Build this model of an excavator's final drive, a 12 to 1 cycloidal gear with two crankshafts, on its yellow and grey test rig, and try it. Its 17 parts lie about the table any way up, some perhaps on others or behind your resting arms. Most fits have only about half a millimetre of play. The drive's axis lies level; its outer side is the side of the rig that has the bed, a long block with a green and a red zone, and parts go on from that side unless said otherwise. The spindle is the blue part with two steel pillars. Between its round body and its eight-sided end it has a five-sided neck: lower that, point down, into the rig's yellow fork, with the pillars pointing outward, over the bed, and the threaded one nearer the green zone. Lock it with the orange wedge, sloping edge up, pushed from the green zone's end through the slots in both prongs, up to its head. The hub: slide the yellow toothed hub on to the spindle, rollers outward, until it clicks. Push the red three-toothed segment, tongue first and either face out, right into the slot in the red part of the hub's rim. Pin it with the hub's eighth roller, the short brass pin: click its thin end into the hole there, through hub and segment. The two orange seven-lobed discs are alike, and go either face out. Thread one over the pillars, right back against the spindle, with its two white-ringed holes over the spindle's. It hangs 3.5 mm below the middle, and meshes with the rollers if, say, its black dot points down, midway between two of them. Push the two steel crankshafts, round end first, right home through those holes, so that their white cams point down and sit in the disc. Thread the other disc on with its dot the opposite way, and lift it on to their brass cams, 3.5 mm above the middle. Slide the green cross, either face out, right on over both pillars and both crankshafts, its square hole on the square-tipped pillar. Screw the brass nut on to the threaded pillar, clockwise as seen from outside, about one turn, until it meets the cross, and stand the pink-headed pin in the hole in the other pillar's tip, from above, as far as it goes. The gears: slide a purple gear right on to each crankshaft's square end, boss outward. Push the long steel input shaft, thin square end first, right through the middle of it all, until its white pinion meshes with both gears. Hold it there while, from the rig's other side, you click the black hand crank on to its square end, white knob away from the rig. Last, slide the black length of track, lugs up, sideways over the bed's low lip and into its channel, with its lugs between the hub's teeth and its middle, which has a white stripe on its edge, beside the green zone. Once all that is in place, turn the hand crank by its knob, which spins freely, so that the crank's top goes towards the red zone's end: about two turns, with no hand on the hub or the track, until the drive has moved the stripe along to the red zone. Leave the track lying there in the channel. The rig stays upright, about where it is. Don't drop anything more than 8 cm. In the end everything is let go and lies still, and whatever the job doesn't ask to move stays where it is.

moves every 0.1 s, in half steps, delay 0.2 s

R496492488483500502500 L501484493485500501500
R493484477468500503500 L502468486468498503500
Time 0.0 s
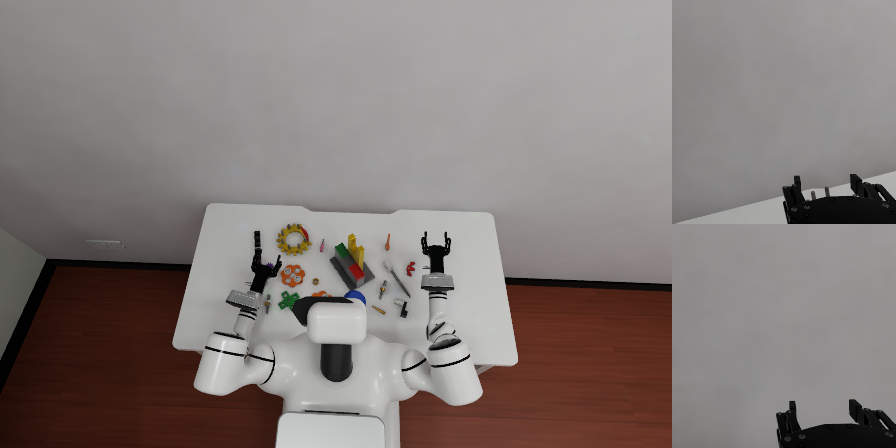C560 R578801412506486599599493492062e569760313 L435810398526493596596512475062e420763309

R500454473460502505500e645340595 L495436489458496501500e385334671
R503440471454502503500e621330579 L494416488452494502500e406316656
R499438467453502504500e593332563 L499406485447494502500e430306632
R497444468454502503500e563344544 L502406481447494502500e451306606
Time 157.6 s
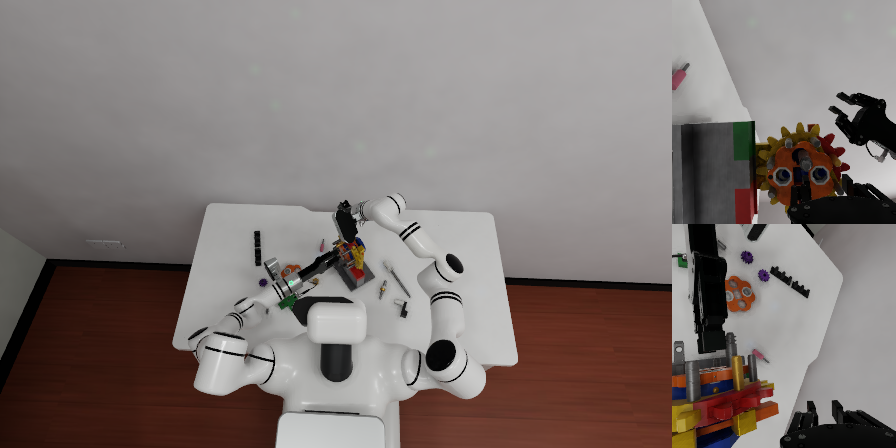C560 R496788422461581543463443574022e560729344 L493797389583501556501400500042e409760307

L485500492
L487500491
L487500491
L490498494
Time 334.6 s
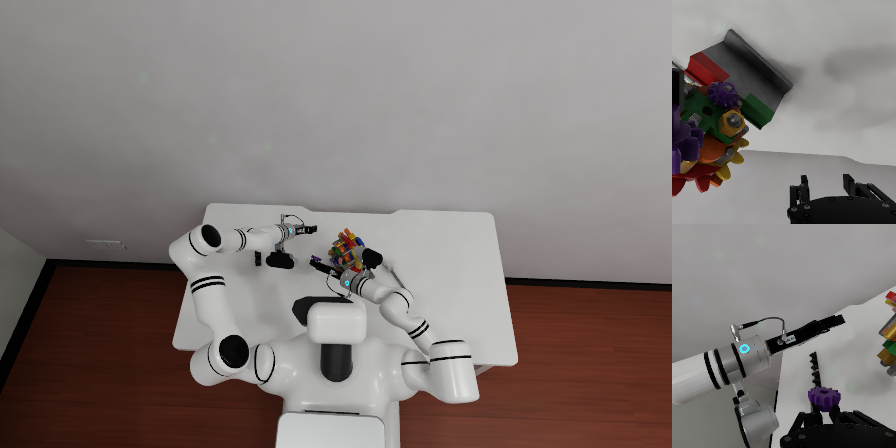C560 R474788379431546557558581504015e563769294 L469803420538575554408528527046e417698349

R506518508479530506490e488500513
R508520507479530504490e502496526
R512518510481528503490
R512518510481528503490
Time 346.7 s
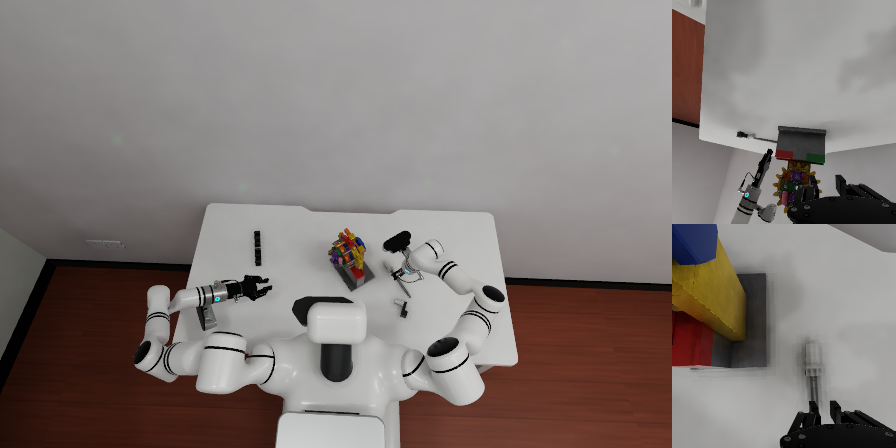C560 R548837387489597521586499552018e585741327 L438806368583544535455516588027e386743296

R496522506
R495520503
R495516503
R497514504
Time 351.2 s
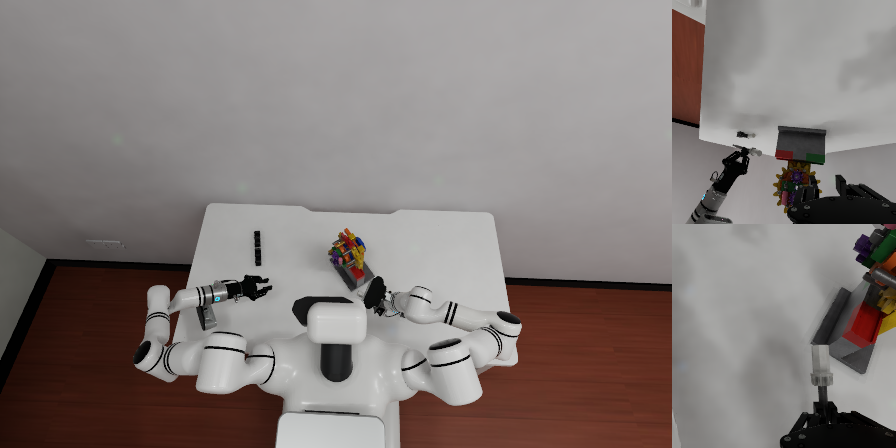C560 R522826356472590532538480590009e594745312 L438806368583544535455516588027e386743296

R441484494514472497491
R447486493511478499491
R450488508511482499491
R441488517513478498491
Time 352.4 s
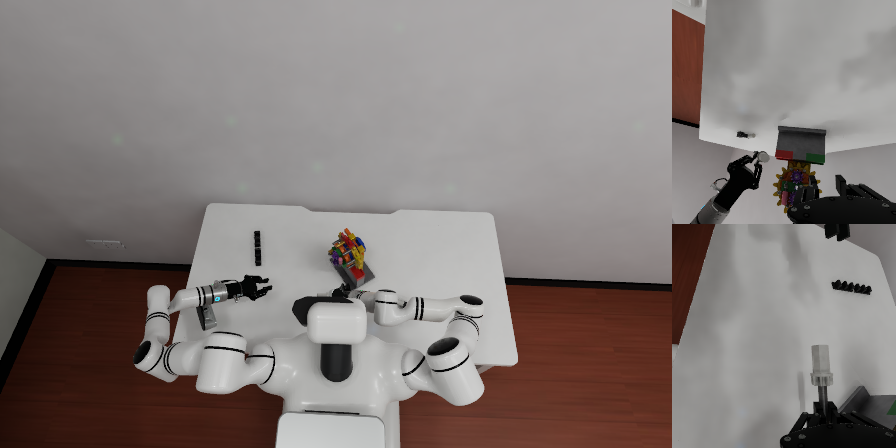C560 R491820363462584538499459591009e576749326 L438806368583544535455516588027e386743296

R447488520509484500491
R451488523509486500491e466500513
R440488528513482498491e457498517
R432486530512482501491
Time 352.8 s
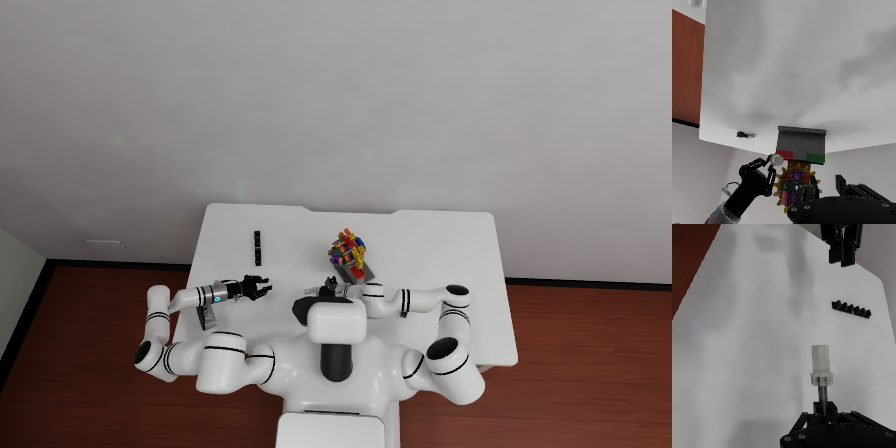C560 R481818369458582539487452587009e568748331 L438806368583544535455516588027e386743296

R449490519509486500491
R457490517506488499491
R459492516506488499491
R463490516507490501491
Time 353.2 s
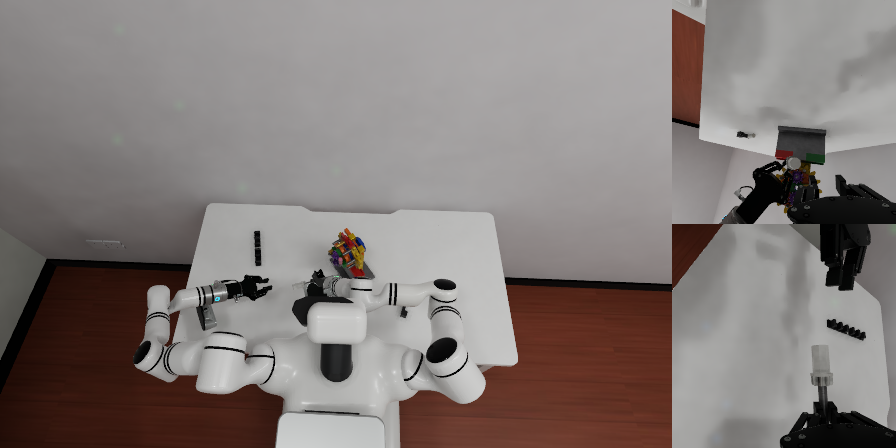C560 R470816374455580540478446582009e561746334 L438806368583544535455516588027e386743296

R470494511506490499491
R476494510504492500491
R479494508503494501491
R483496506503496501491e487484514
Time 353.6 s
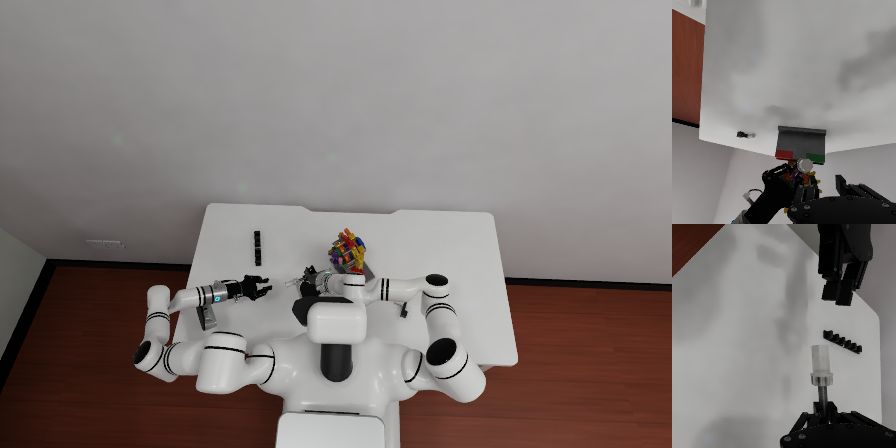C560 R464815377453578540473443578009e556744337 L438806368583544535455516588027e386743296

R483496506503496501491e487482514
R484496508504494498491
R487496509504496498491
R488498504
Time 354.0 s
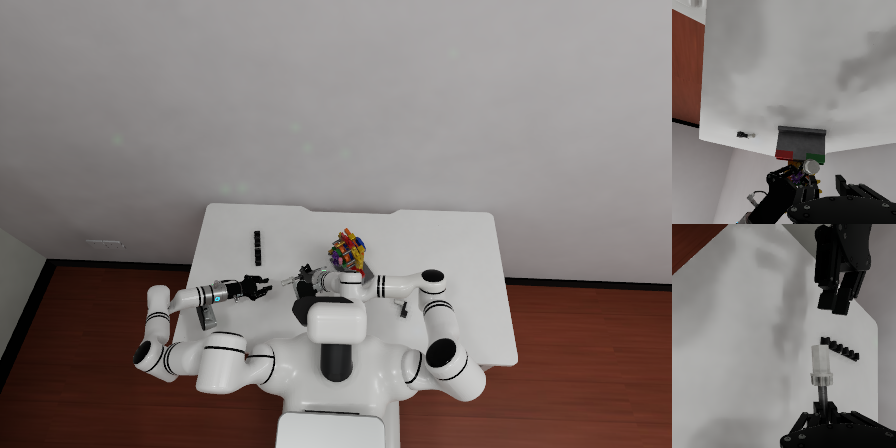C560 R462814379452578540471442576009e554742338 L438806368583544535455516588027e386743296

R492498502
R496498500
R497498499
hold
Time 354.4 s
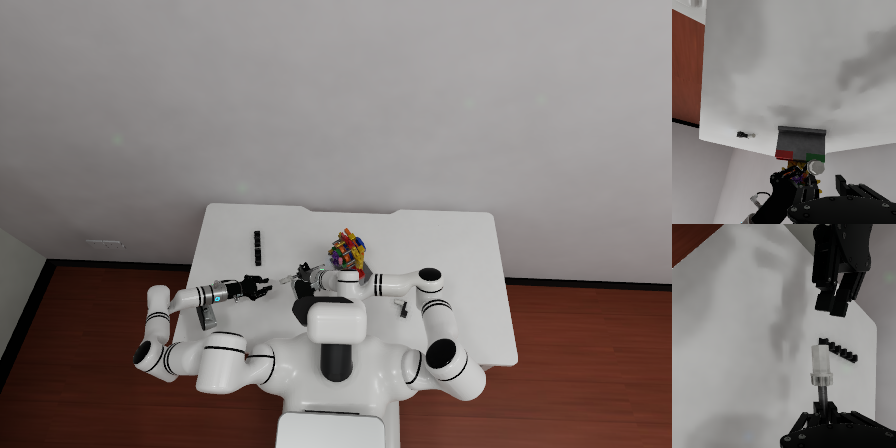C560 R460814379452578541470442575009e553741339 L438806368583544535455516588027e386743296

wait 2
L514510506499500498500
L529518512498500496500
L527514509
L522512507496500497500
L522514507
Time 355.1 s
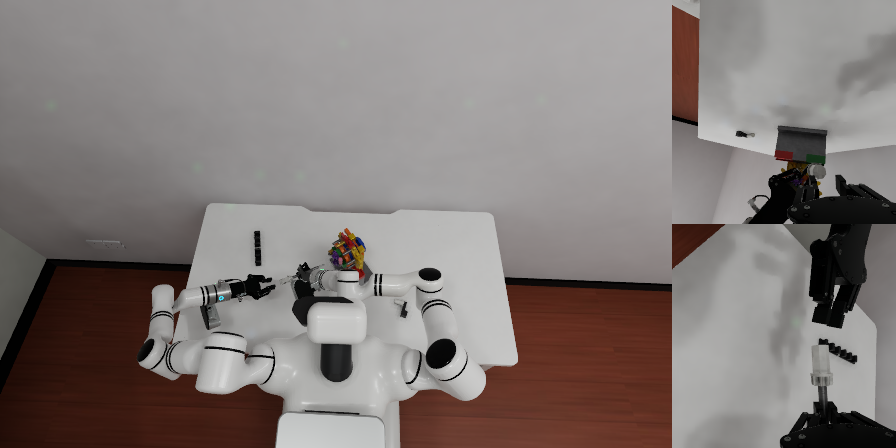C560 R460814379451577541470442575009e553741339 L441808369583543535455517588027e388745298

L524512508
L515508503
L515506503
L515508503
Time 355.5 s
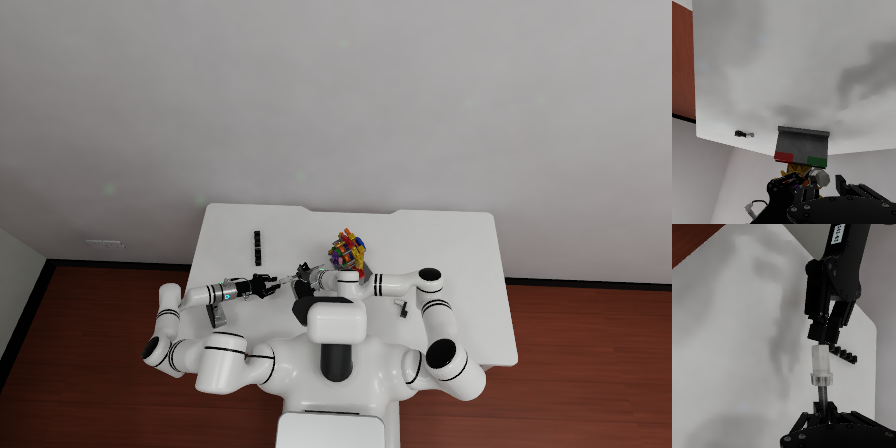C560 R460814379451577541470442575009e553741339 L445810371583543534455518587027e389747299

L515506503
L513506504
L515506503
L514506502
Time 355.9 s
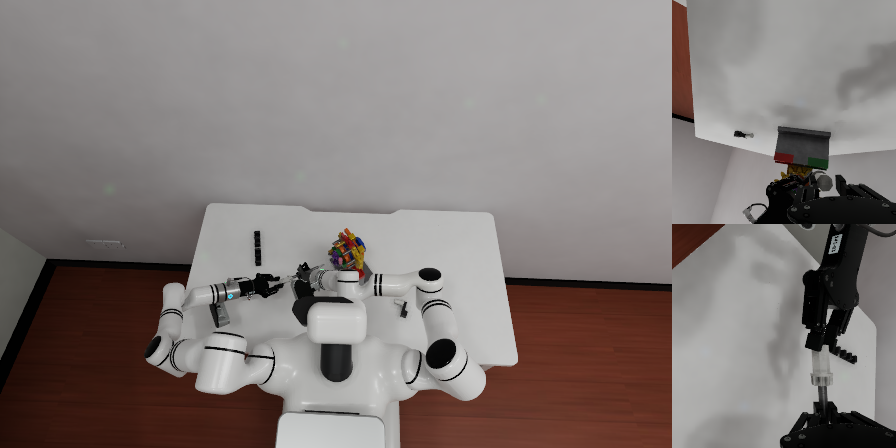C560 R460814379451577541470442575009e553741339 L447811372583543534455518587027e390747300

L509504500499502498474
L504502500499502498474
L503500501499500498483
L503500501500500500483
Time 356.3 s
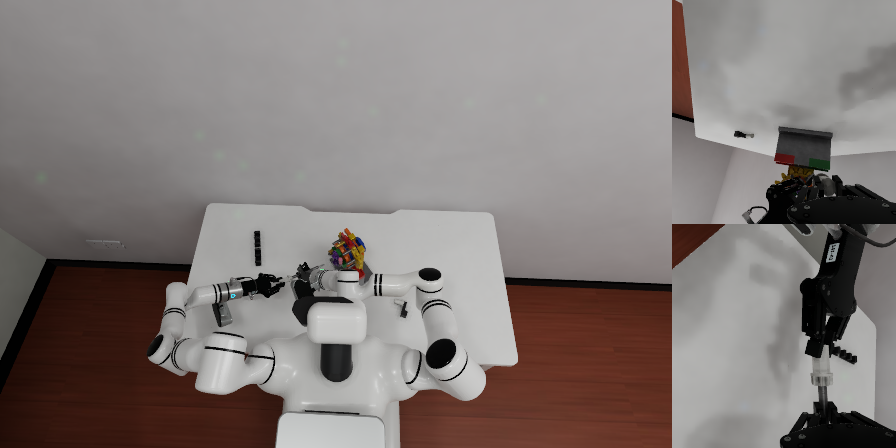C560 R460814379451577541470441575009e553741339 L448812372584543534455519588018e391748301

L503500501500500500483
hold
hold
hold
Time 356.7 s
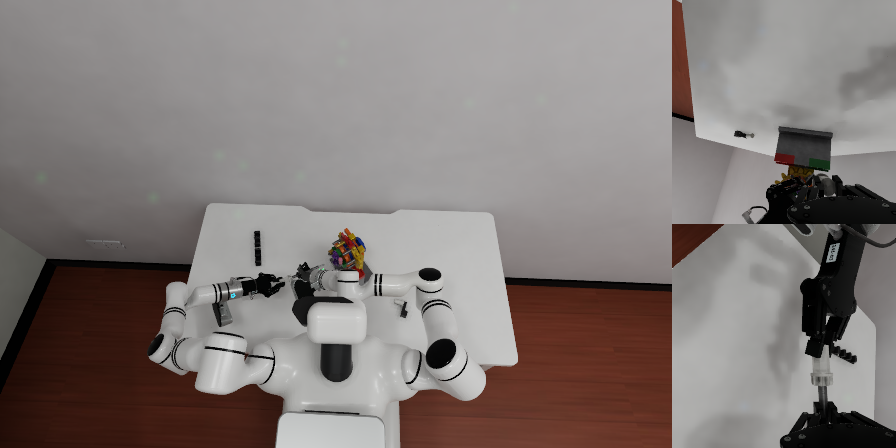C560 R460814379451577541470441575009e553741339 L448812372584543534455519587018e391748301

hold
R499500498500498500514
R499500498500498500514
R498500501500500500511
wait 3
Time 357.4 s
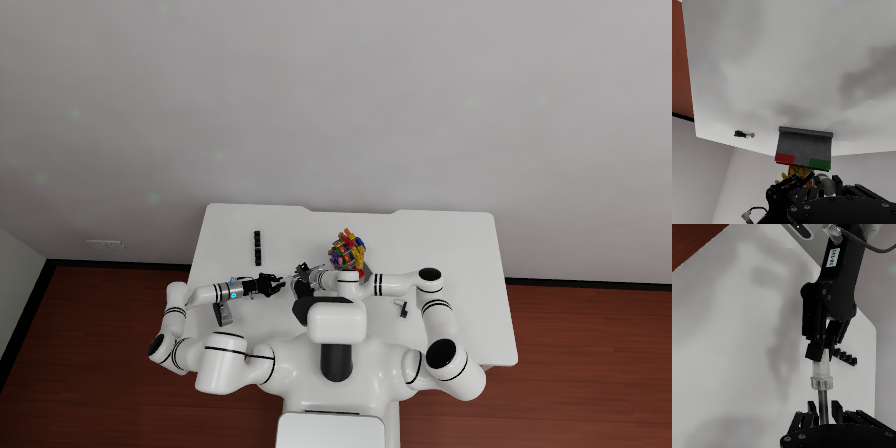C560 R460814379451577540469441575021e553741339 L448812372584543534455519587018e391748301

hold
R505494497
R508488494
R510484493
R512484494
R520472487
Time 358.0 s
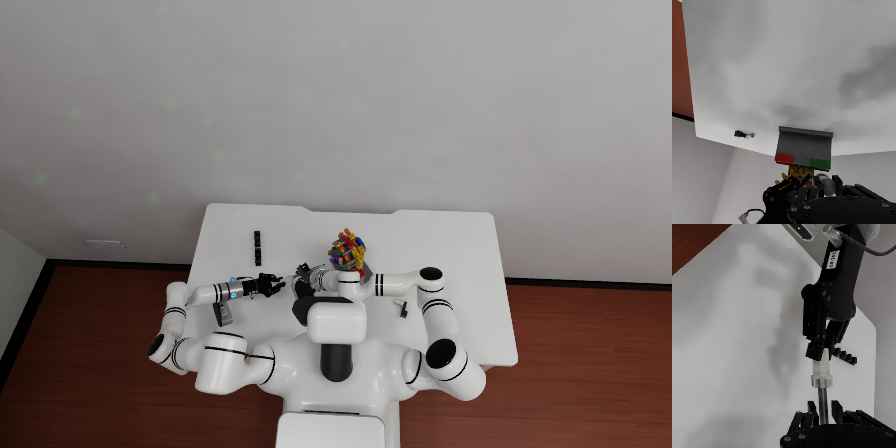C560 R461812378451577540469442575021e554740339 L448812372584543534455519587018e391748301

R528458481
R520472490
R509494500
hold
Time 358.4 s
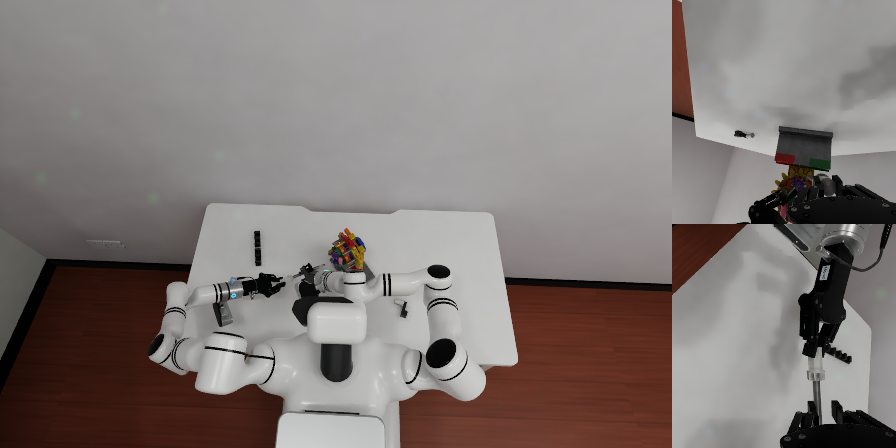C560 R465806375451577541469441575021e558738340 L448812372584543534455519587018e391748301

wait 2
R497496508508488494500
R494490519516476487500
R492484524520474486500
R492484524519474484500
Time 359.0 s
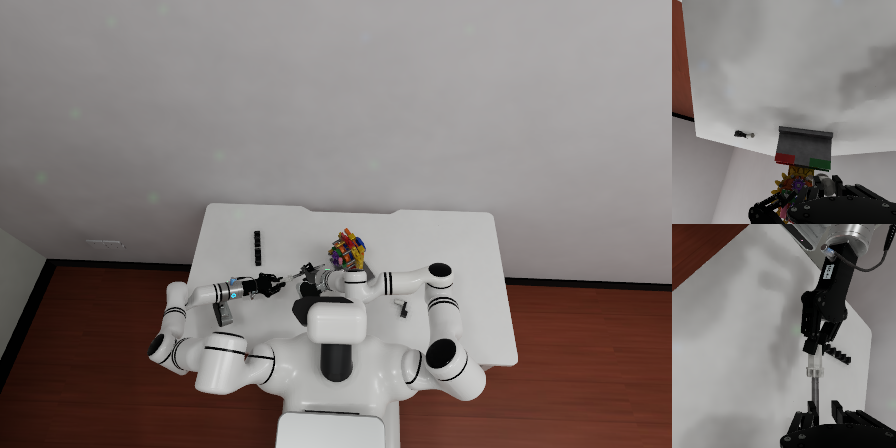C560 R464805376451577540460439568021e558735342 L448812372584543534455519587018e391748301

R491484522519474484500
R490482525520474486500
R490484525520472486500
R492484524520474486500
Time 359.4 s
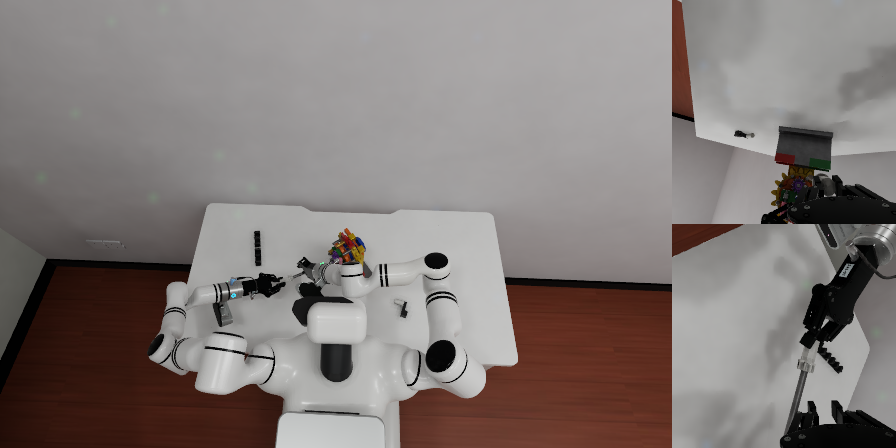C560 R463802381452577542441437550021e555728345 L448812372584543533455519587018e391748301

R492484524519474484500
R489484523520472483500
R490482525521474485500e485476505
R491484522519474484500e487480505
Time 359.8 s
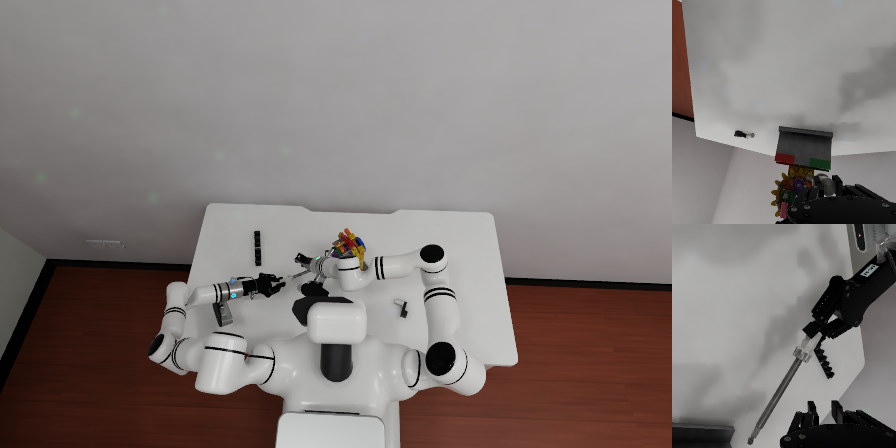C560 R462800386453577543426439527021e552722347 L448812372584543533455519587018e391748300

R491486522517474485500 L514482484513494500490
R489484523517474485500 L529464469529488499490
R492484524519474484500 L532466466529486499490
R489482523520474486500 L532472475523486497490
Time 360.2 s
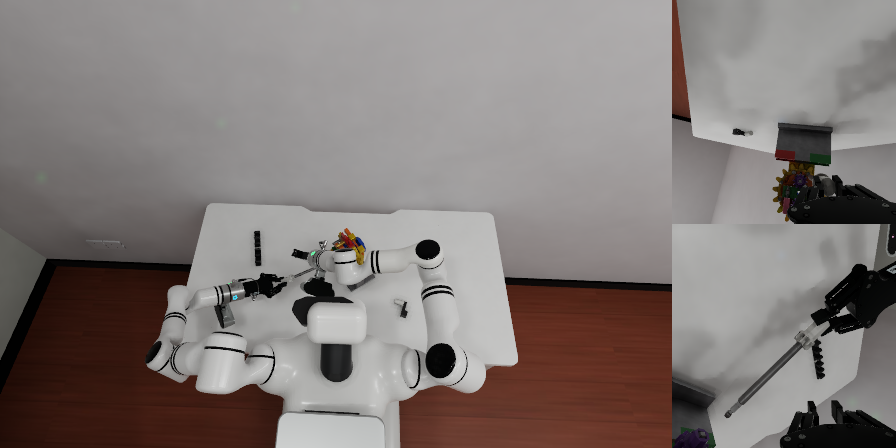C560 R460797390454577544415447503021e549717348 L452808369583539541453510587018e391749293

R493490513512486492500 L519484488513492498490
R493490513511486490500 L521496505
R493490517513480486500 L525498519
R492488515511486490500 L527496513
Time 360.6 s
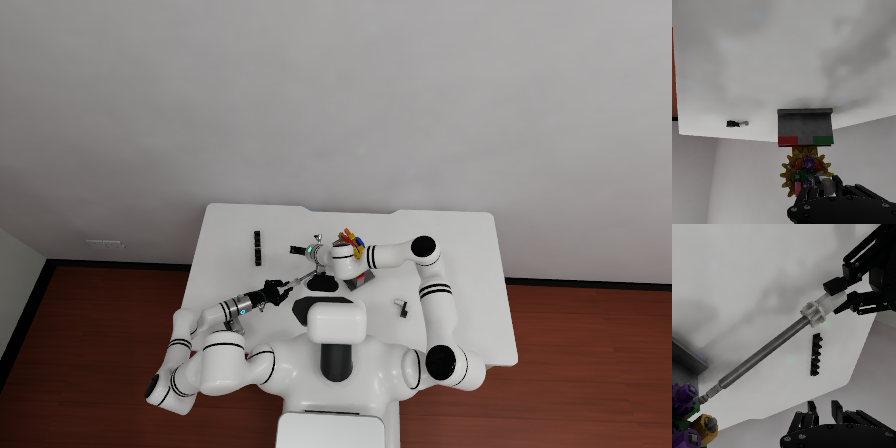C560 R459795394454576546411456486021e546712349 L456805367580534549447502585018e394751279

R494488514512486492500 L513498507
R493490513512482489500 L505500502
R495490516511484490500 L504500503
R495492507506490495500
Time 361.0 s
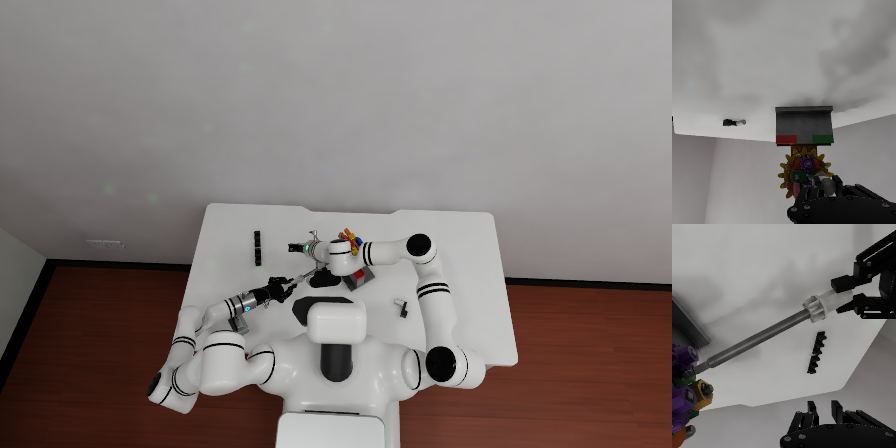C560 R458793397455576547411465471021e544709349 L459804368580534549447502585018e394752280

R497494508506492495500
R496494509510488493500
R493492513510486493500
R495492512509486491500
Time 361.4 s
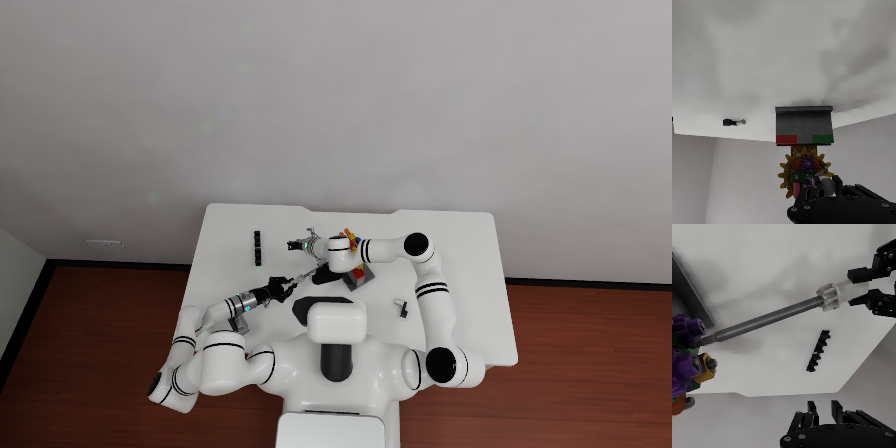C560 R457792399455575548412471462021e542707348 L459804368580534549447502585018e394752280

R496494506504494495500
R496496502
hold
hold
